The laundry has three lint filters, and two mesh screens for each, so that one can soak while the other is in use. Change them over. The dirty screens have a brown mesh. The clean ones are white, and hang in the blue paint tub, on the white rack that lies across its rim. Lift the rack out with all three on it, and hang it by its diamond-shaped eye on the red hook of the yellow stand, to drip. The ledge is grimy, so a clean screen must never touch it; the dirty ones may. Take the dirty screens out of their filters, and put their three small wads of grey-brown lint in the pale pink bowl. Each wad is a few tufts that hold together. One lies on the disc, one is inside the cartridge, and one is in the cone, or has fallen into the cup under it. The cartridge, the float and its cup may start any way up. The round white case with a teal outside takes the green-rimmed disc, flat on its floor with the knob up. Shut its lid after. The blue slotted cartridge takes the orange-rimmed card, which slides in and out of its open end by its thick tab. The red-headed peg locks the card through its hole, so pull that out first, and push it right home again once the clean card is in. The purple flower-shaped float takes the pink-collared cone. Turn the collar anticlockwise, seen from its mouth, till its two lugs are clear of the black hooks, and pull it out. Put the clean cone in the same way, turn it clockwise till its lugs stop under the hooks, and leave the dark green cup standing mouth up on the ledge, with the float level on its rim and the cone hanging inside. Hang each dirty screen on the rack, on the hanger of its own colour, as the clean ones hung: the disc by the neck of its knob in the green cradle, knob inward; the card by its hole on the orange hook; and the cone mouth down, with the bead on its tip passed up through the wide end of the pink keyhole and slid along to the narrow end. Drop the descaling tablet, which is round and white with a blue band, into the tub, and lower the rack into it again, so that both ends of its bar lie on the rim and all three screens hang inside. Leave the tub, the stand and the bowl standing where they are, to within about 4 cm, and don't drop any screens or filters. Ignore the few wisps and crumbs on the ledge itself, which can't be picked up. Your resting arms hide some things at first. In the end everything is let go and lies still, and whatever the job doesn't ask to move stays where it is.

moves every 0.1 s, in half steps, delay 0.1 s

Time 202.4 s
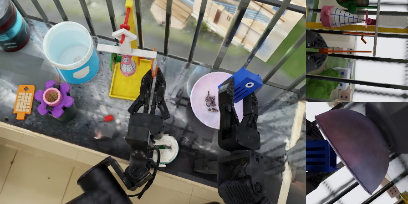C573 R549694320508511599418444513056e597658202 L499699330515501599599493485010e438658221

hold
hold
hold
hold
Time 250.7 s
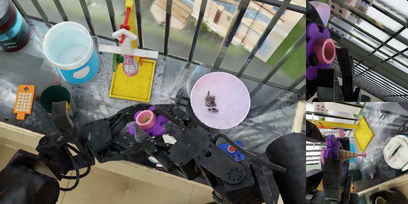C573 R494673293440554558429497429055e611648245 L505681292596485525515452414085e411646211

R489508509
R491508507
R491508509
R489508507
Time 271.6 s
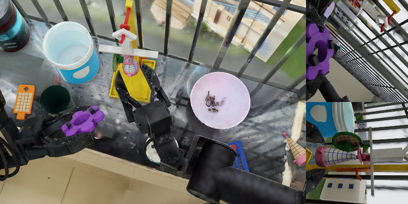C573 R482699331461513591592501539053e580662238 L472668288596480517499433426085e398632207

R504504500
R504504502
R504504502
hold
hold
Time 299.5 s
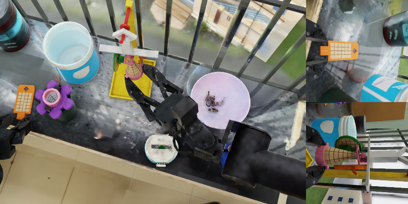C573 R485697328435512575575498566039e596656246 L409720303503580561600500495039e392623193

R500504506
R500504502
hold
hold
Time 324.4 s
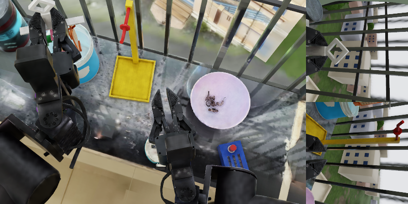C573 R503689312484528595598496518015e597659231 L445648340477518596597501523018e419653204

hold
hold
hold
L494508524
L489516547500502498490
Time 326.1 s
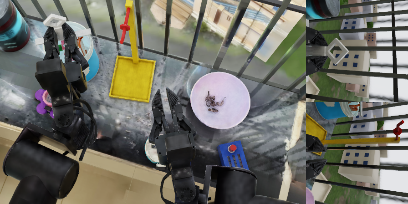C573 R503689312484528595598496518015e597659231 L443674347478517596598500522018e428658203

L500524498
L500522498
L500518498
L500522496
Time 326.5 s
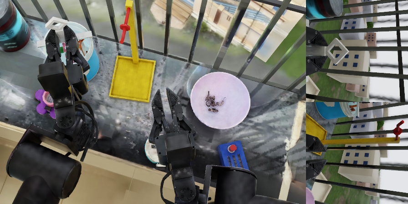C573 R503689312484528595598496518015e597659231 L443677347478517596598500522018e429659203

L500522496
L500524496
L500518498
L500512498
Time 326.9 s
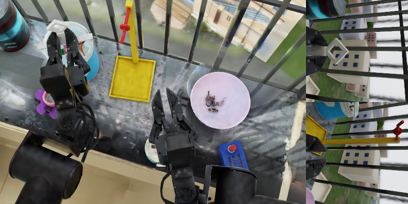C573 R503689312484528595598496518015e597659231 L443680347478517596598500522018e430659203

L502506498
L502506498
L500506498
L500506498
L500504498
hold
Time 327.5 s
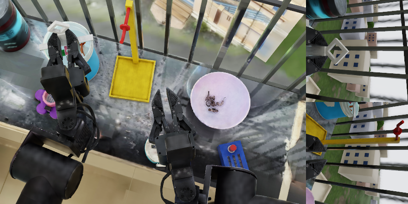C573 R503689312484528595598496518015e597659231 L443681346478517596598500522018e430659203

hold
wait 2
L500500500500500500523
L500500500500500500523
L500500500500500500520
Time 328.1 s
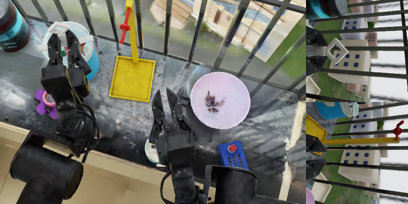C573 R503689312484528595598496518015e597659231 L443681346478517596598500522025e430659203

L500500500500500500508
hold
hold
hold
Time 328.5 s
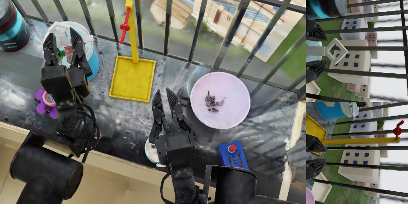C573 R503689312484528595598496518015e597659231 L443681346478517596598500522039e430659202

hold
L504496478
L509492455
L512492439
L512494439
L507496460
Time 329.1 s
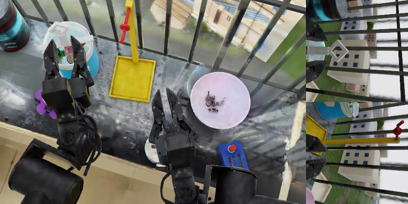C573 R503689312484528595598496518015e597659231 L445678338478517596598500522039e428659196

L509470453
L513438435e484488447
L511452453e493492459
L503490480
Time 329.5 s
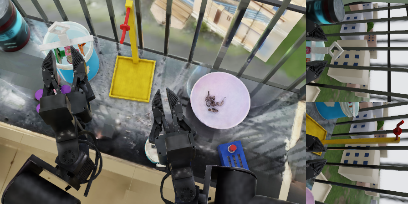C573 R503689312484528595598496518015e597659231 L448670328479517596598500522039e425657189

L496508496
L498502500
hold
hold
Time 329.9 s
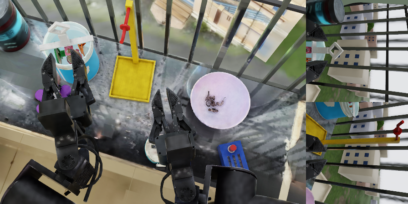C573 R503689312484528595598496518015e597659231 L448670327479517596598500522039e425657187

hold
hold
hold
hold
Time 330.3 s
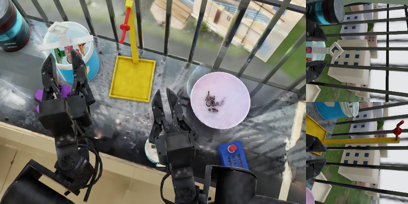C573 R503689312484528595598496518015e597659231 L448670327479517596598500522039e425657187

hold
hold
hold
hold
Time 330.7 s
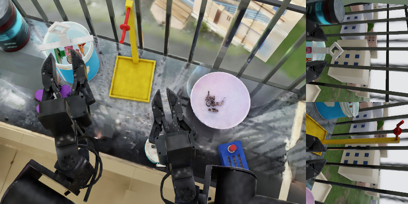C573 R503689312484528595598496518015e597659231 L448670327478517596598500522039e425657187

hold
hold
hold
hold
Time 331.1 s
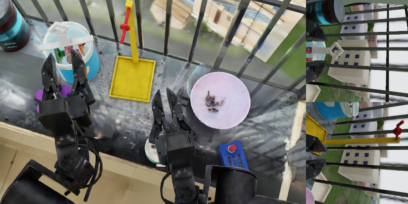C573 R503689312484528595598496518015e597659231 L448670327478517596598500522039e425657187

done
